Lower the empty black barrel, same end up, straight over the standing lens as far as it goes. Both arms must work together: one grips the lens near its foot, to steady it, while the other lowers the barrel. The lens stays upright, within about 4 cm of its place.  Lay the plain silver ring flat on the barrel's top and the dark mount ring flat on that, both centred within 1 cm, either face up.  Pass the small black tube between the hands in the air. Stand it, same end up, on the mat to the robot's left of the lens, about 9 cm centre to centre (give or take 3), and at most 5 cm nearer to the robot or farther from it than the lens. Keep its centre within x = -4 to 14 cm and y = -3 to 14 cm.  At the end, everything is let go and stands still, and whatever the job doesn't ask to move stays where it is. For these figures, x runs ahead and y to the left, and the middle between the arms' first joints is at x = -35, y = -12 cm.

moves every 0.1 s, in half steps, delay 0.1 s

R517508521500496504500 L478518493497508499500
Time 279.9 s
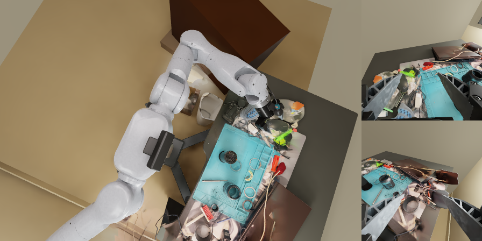C579 R516698132581558500501499400082e396663169 L605694279564556447436501423083e511678367

R534516543499492509500 L454536488497514497500
R545522562498488511500 L441548486494516500500e442514510
R545522562498488511500 L441548486494518500500e443500514
R545522562497488510500 L443550490497518499500
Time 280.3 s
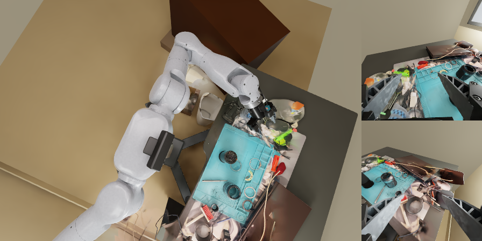C579 R522702139577563503505499400082e399662165 L597699277560552440429501430083e503681368

R547520561497488510500 L442550488496516500500
R548522563498486511500 L442548488496516500500
R548520563498486511500 L442548488496516500500
R546522564498488511500 L444546488496516500500
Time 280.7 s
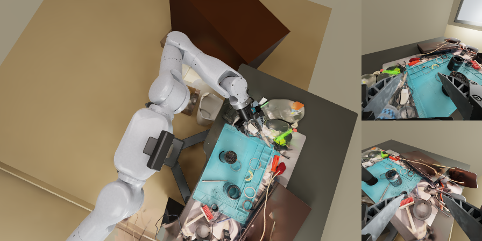C579 R531706150572569507512498401082e407660157 L586709274553550431420501439083e493682369

R546522564498488511500 L442548488494516500500
R546522564498486511500 L442548488494516500500
R546520564498486511500 L446552487496516500500
R545522562498486511500 L449552484496516500500
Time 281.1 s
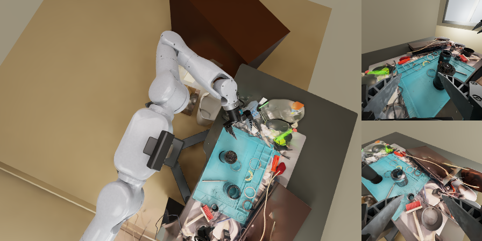C579 R540711162566574511519498402082e420657149 L575717271545545423414501450083e486682369

R545522560495486510500 L449554485496514500500
R544524558496488512500 L455558483496512500500
R545526560496488512500 L460560479496510501500
R545524560496488512500 L463560476496508501500
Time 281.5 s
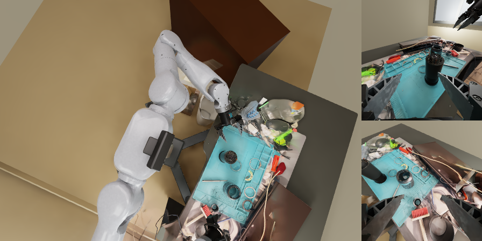C579 R549714173559579515526498404082e435653144 L566727268538542418409501458083e484681369

R544526562498488511500 L476558471496506500500
R545526560498488511500 L483562468
R545526560497488510500 L488562468497502499500
R544526558497490508500 L490554468495502498500
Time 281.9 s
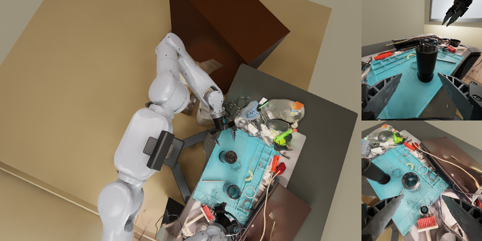C579 R557720184551584517533499406082e453650142 L561740262535540415408500462083e487685368

R541530557498492507500 L495548472
R537528550500494504500 L499540475
R527522537500496504500 L499528481497500499500
R520518529e544486513 L501512491
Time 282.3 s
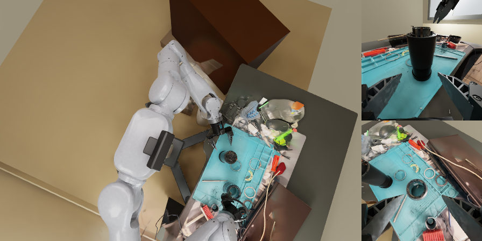C579 R564725194547586519537500407082e468650144 L560749257535538414407500463083e489691364

R518518523e537486512
R515516518
R514512514
R510512513
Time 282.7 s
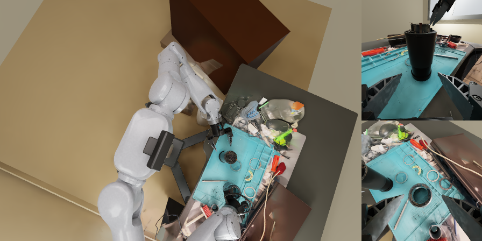C579 R568728198547586519538500407082e474648146 L560750256535538414407501462083e489693364

R508510510
R505508509
R505508507
R505508509
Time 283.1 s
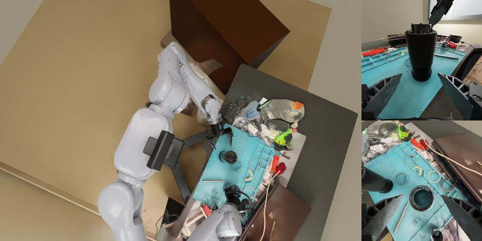C579 R569729200546587519538500407082e477649147 L560750256535538414407501462083e489693363

R507508508
R507506506
R503504503e508490503
Re505490502
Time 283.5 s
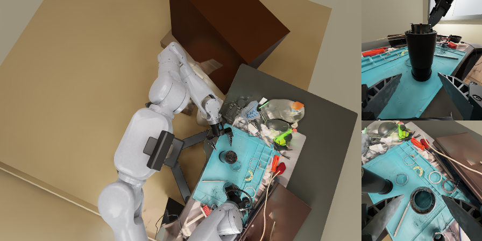C579 R570731201546587519538500407082e479649147 L560750256535538414407501462083e489693363

hold
hold
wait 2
R496518500 L504508481
R490538497 L507516463
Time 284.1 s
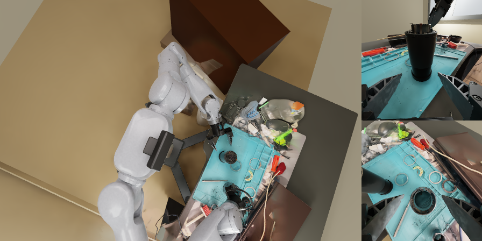C579 R570731201547586519538500407082e479649148 L560750256535538414407501463083e489694363

R489550498 L510516460
R493546498 L512512465
R496536501 L511510472
R496522501 L507506484
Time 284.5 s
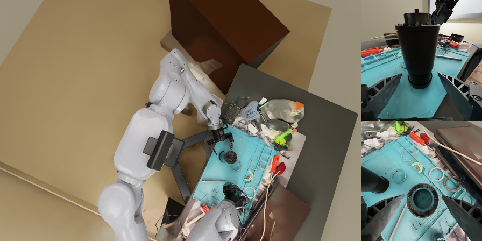C579 R569739201547586519538500407082e480651148 L562753249535538414407500463083e491699359

R498518501 L506506489
R500518500 L506508487
R498520501 L505506485
R498516501 L505504490
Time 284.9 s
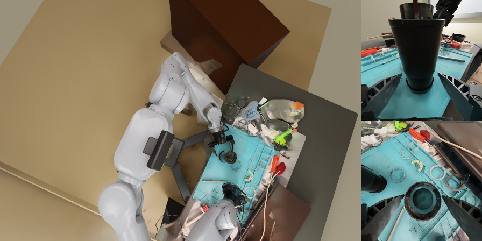C579 R569742201547586519538500407082e481653148 L563754246535537414407500463083e492702356

R498514501 L505504492
R498514501 L505506492
R498514501 L505504492
R497512499 L503504492
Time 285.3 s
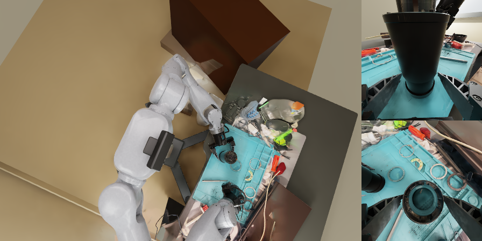C579 R569745201547586519538500407082e482654149 L564755244535537414407500463083e493704355

R497508499 L502504495
R498506501500498500478 L501502497501498502462
R498504501500498500478 L500502500501498502462
R498502501500500500485 L500500500498500501475
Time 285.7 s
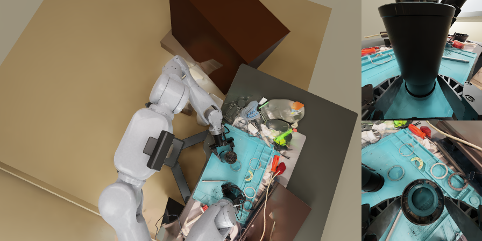C579 R569746201547586519538500408076e482654149 L564756243535538414407500462064e493705354

R498502501500500500485 L500498500498500501486
R497504499500500500485 L500498500500500500486
L500500500500500500486
hold
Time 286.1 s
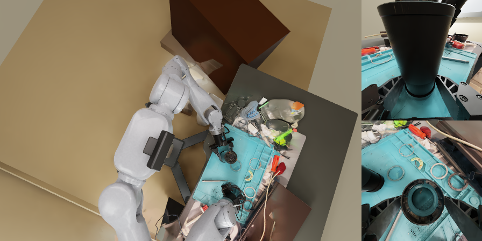C579 R570746201547586519538500408076e482654149 L564756243535538414408500462059e493705354

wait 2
R498472501
R497440503
R504406520
R508392531
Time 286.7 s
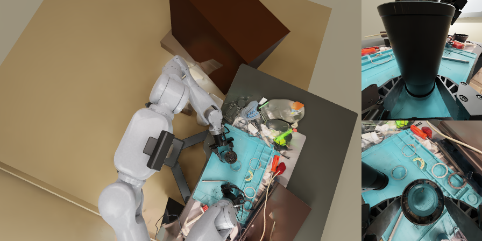C579 R567740202545587519538501408076e481652148 L564756243535538414408500462059e493705354

R506390543
R504390543
R504394548
R504396554
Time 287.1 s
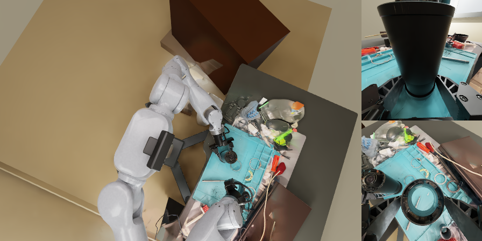C579 R567721210545587519537501407076e480644149 L564756243535538414408500462059e493705354

R501422564
R502446570498496494490
R496466568e536460531
R498478572e539464534
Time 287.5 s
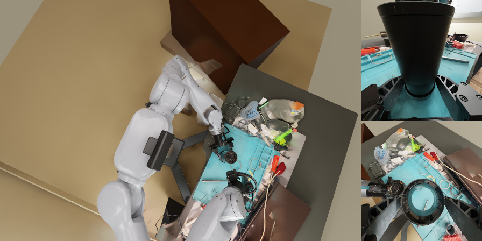C579 R566708221546587519537501407076e484637152 L564756243535538414408500462059e493705354

R496488572
R492494574
R494494569
R496496562
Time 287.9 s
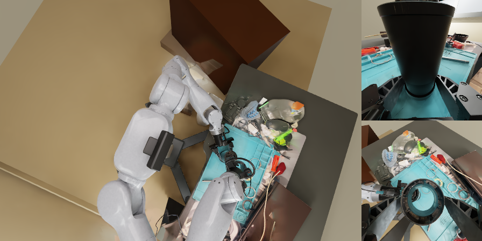C579 R565707234546587519537500407076e492633159 L564756243535538414408500462059e493705354

R496496551
R497496542
R500496532
R502502521
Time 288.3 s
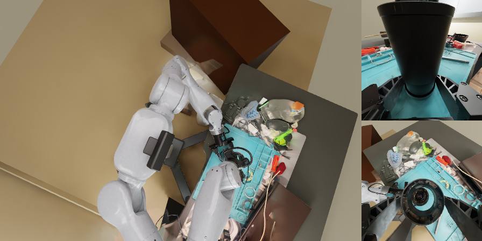C579 R564707243546587519538500408076e498631164 L564756243535538414408500462059e493705354

R502508512
R502510506
R501508504
R503506503
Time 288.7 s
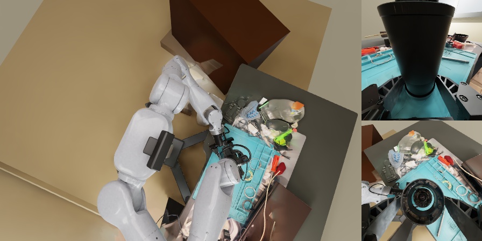C579 R564709245546587519539500408076e499632165 L564756243535538414408500462059e493705354

R503506503
R503508503
R501506504
hold
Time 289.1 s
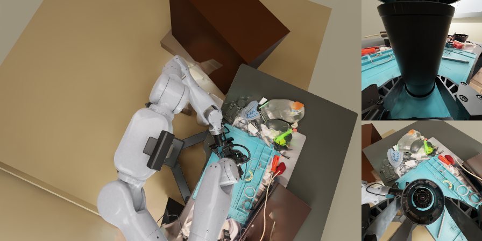C579 R564711245546587519539500408076e500633166 L564756243535538414408500462059e493705354

hold
R503496501
R503496501
hold
R503502501
R504506500
R504508500
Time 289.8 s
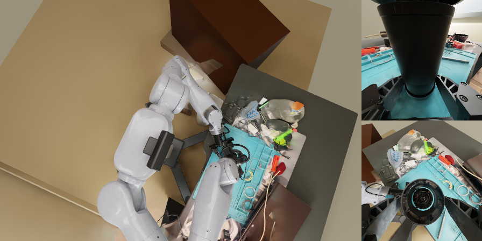C579 R564712246547586519539500408076e500634166 L564756243535538414408500462059e493705354

R502510499
R502510499
R500510500
R500508500
